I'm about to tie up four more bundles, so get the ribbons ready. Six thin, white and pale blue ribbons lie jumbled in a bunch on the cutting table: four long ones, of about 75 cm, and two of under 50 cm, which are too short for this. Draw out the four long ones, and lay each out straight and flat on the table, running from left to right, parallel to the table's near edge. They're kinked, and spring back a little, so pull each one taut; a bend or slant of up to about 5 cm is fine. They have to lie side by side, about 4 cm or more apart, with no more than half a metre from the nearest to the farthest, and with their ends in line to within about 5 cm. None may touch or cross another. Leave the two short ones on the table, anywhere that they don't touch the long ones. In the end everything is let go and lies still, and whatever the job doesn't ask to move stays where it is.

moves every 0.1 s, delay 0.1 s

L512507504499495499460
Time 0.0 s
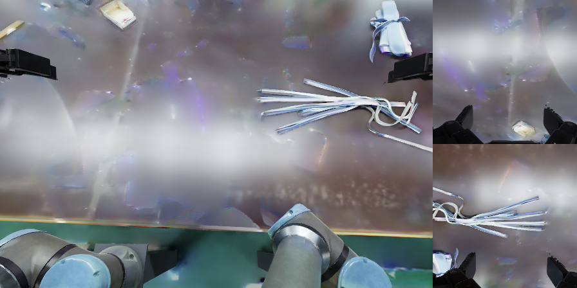C565 R597582323504587549400502504088 L416581326501587550400499503088

L524514508498490497460
L545525514496483495460
L556531518495479494460
L565536520494476494474
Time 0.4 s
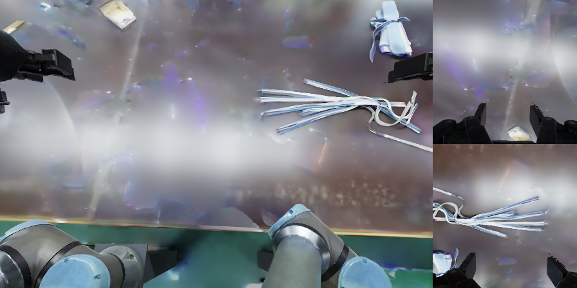C565 R597582323504587549400502504088 L426587330497588547401503488052

L564536520495475494485
L564536520495475494494
L564535521495475494500
L564535521494475493500
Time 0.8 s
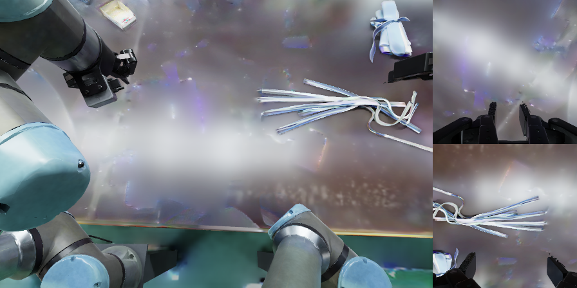C565 R597582323504587549400502504088 L450600337491592539410509457032

L564535520495475493500
L565535520495475493500
L565535520495475494500
L565535520494475493500
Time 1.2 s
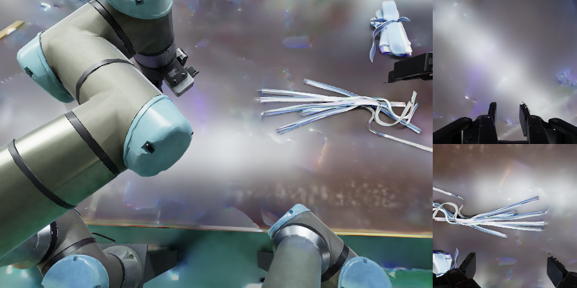C565 R597582323504587549400502504088 L473613345487595529429512431032

L565535520494476493500
L565535520495476493500
L565535520495475494500
L565535520495475494500
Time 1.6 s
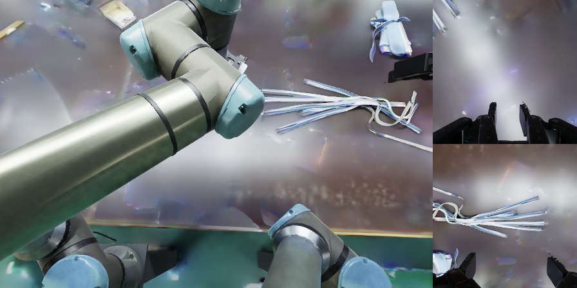C565 R597582323504587549400502504088 L497626352488598518455511411032

L565535520494475493500
L565536520495475493500
L565536520495475493500
L564539519494474493500
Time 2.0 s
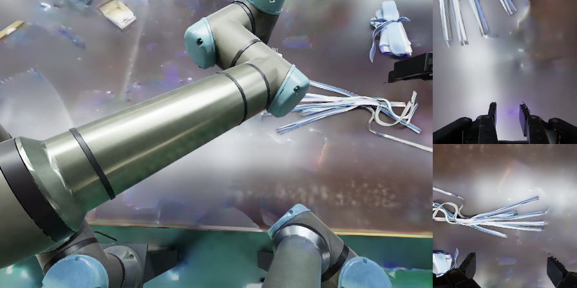C565 R597582323504587549400502504088 L521639359492599509487508401032

L563540519494473492500
L559546518495479494500
L555550518497487497500
L542549513498495499500
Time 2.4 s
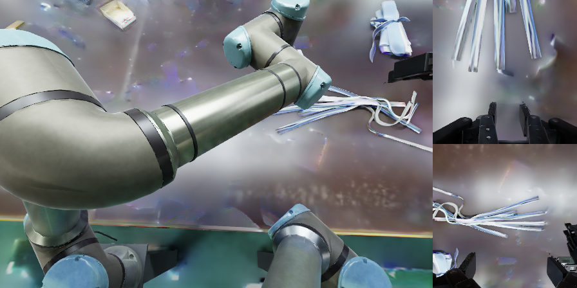C565 R597582323504587549400502504088 L543654366499600501517501401032

L531544509
L515526504
L507512501
hold
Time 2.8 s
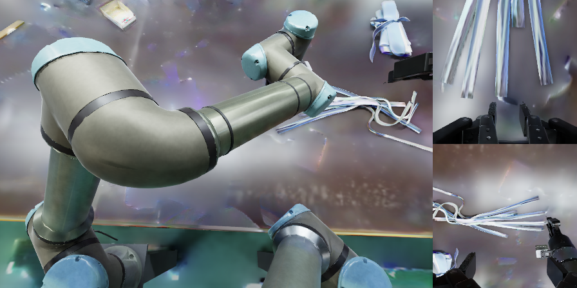C565 R597582323504587549400502504088 L553668370500600500520500402032

hold
L508516505500502500500
L516532509500504500500
L517541510500505500500
L512539506500503500500
